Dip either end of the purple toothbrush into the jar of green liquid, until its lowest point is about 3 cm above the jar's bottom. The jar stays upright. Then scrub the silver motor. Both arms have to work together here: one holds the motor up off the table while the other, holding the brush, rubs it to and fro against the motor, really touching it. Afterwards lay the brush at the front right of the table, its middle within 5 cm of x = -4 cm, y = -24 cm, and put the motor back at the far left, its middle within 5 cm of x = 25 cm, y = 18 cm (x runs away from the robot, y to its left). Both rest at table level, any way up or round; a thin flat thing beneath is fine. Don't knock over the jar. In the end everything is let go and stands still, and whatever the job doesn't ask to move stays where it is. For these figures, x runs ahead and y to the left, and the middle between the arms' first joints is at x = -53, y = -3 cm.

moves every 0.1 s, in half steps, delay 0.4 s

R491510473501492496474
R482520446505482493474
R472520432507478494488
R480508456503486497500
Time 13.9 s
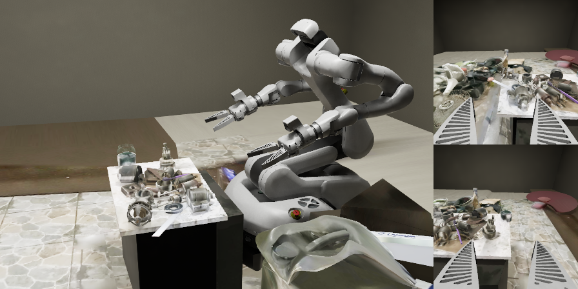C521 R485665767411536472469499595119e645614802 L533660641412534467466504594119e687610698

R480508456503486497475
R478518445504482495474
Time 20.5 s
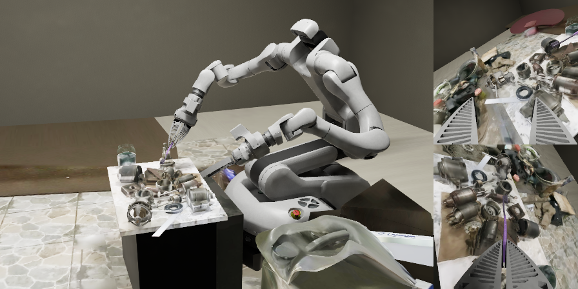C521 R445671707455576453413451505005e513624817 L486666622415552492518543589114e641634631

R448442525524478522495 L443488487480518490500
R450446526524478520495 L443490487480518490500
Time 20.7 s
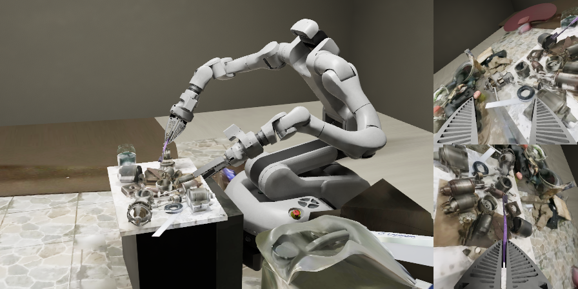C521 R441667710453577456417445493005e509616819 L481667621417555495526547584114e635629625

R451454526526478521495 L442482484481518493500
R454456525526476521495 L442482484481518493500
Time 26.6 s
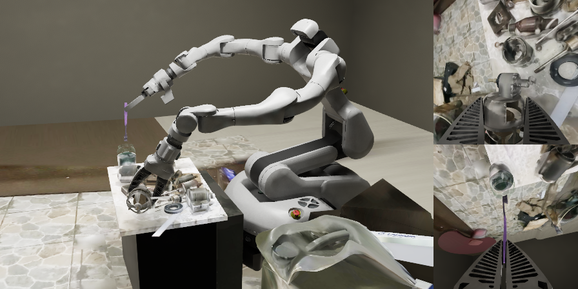C521 R394641741422559478513482403005e508592830 L430683615450587503587550504083e556593625

R535530447496488494495 L501480543507488505490
R541524432493484495495 L503480559509486505490
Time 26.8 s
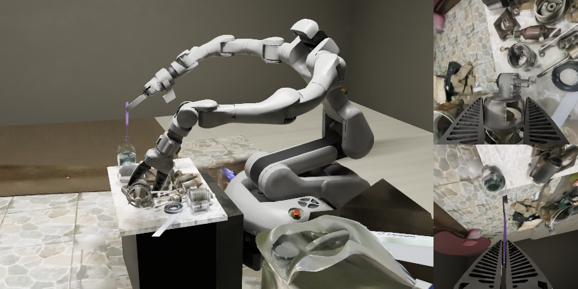C521 R397641735424559473518479404005e508592830 L430679618449586503586550507083e558593623

R527510452494490498495 L505490536507490503490
R526510454494490498495 L504488536507492503490
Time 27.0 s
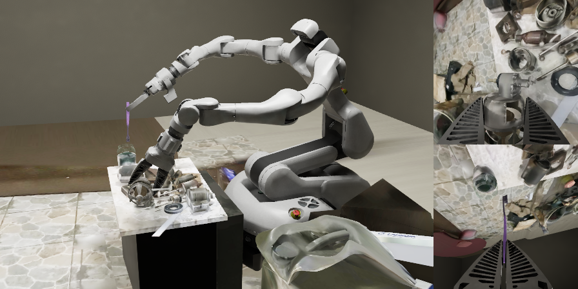C521 R399640731425558469521477405005e508593829 L430678619449586503586550510083e559594622

R531512441494488498495 L503482542507488503490
R537516431493484497495 L504480557509486504490
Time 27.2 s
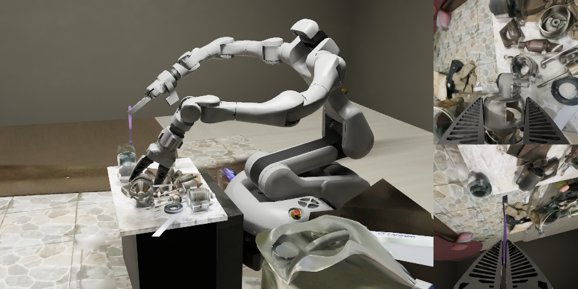C521 R402642725427559465525475406005e508594829 L430676624448585503585551515083e561596621

R526512454494490498495 L502486539506490502490
R525512456495490496495 L501486541507492505490e501498498
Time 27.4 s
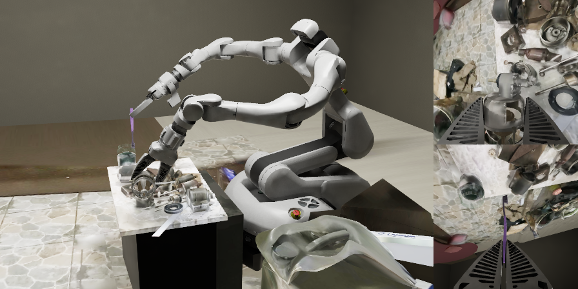C521 R405643721429559461528474408005e507595828 L431676628447585503584551519083e562597621

R532514444494488498495 L502484550507488505490e500498500
R538518433493484497495e494526483 L501476554507486505490
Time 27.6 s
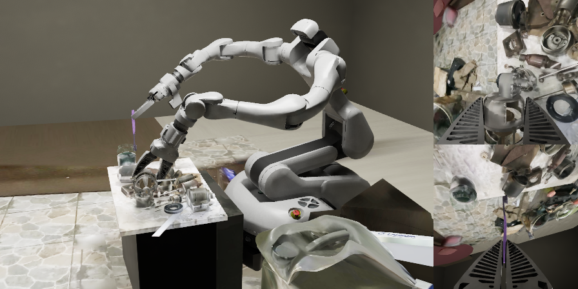C521 R408644715431558457533472410005e507595827 L432675632447585503582551524083e563598621

R528514455495490496496e496524488 L495478535505492504490
R529520458498492495495 L499482542507490505490
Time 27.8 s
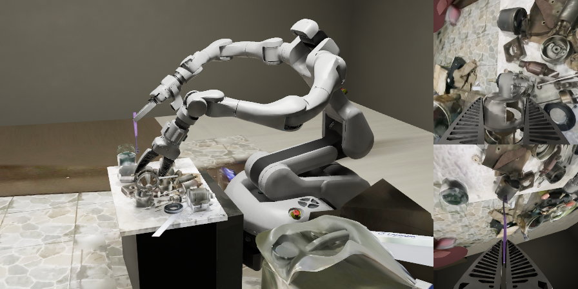C521 R410645710433558453536470412005e506596826 L432674636446584503581551528083e563599621

R532512450497492497495 L500480549509486505490
R529502447496490499496 L500480556509488505490
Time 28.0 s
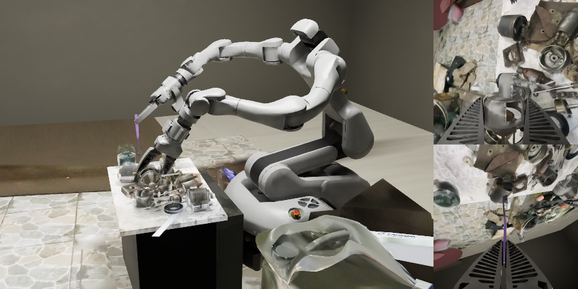C521 R413645704436557449540468414005e505597825 L433674641446584503580550533083e563600621

R518498464496494499496 L497482535504492506490
R512494475 L496482528502494505490
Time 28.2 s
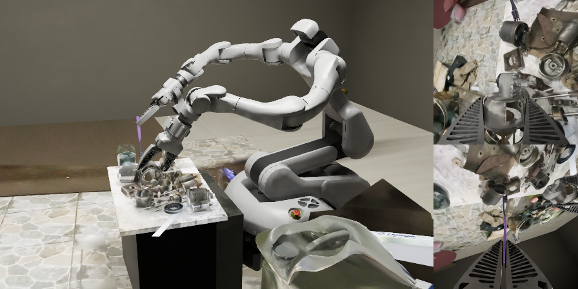C521 R416646700438557446542466416005e505599823 L434673645445584503578550537083e562600622

R512492479 L496484526503494503490
R510490478 L496482526503494503490
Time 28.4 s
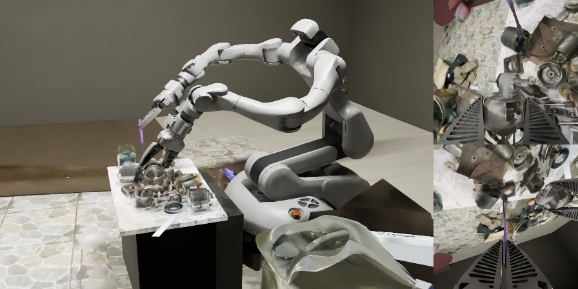C521 R419648695440557444544465417005e504600821 L435672650444583503576549542083e561602623

R510488480 L496482522502494505490
R508488484 L495484519502496505490
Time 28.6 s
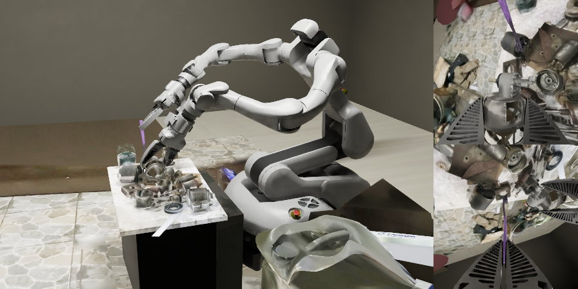C521 R421647692442557442546464418005e503601820 L435671653444583503574549545083e560603624

R508488486 L494486515502496505490
R505488487 L494486511
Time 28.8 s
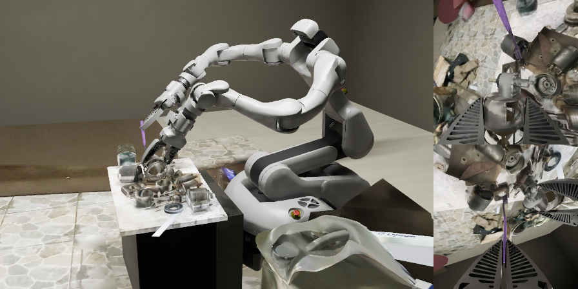C521 R422647690442557443546465418005e503601819 L435670656444583502573549547083e560603625

R505490487 L494486511501496503490
R504490489 L494486511
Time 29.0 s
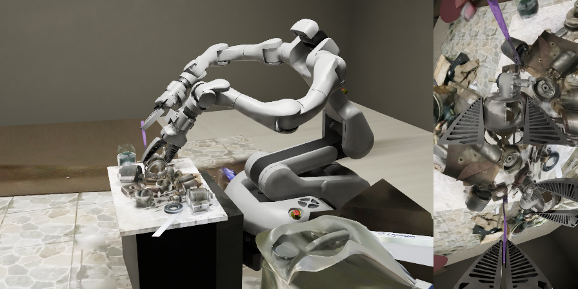C521 R423647689442557443546465418005e502601818 L436670658443582502572549549083e559604626

R504490489 L494486511500498504490
R504490491 L495488507
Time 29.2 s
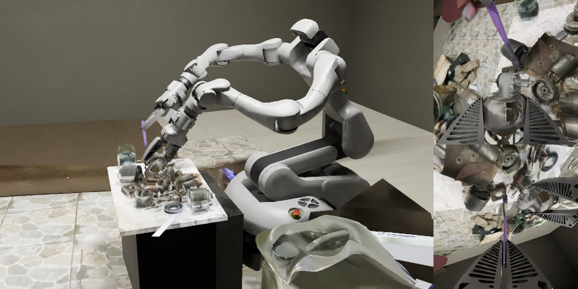C521 R423647688442557442546465418005e502601817 L436670659443582502571548551083e559605626

R502492494 L495490502
R501492496 L494488498
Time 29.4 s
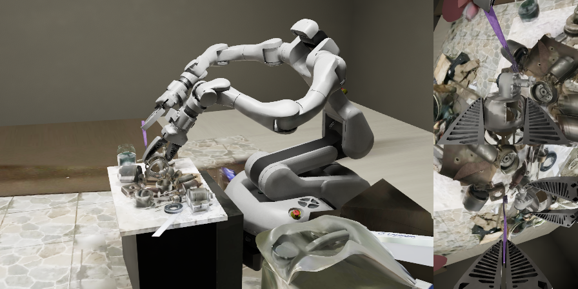C521 R424646687442557442546465418005e501601817 L436669660443582502571548552083e558605627

R501492496 L494488498
R501494496 L493488497
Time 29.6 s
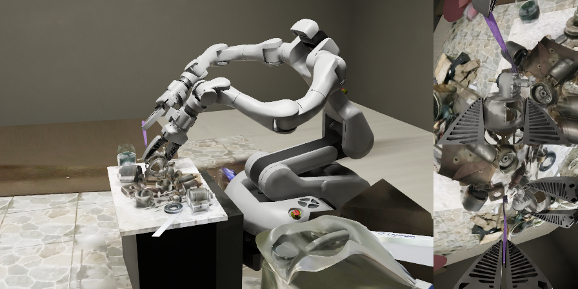C521 R424646686442557442546465418005e501601816 L436669661442582502570548552083e558605627

R501494496 L493488495
R501496498 L494492498
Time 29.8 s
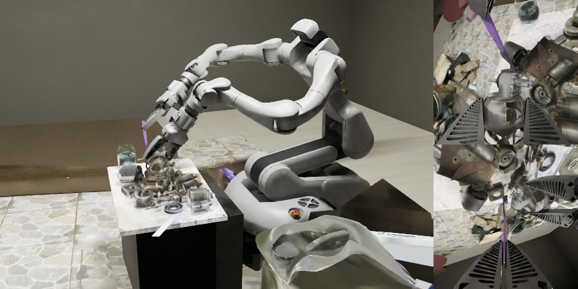C521 R424646686442557442546465418005e501601816 L436669662442582502570548552083e558605627

L496494499
L498496499
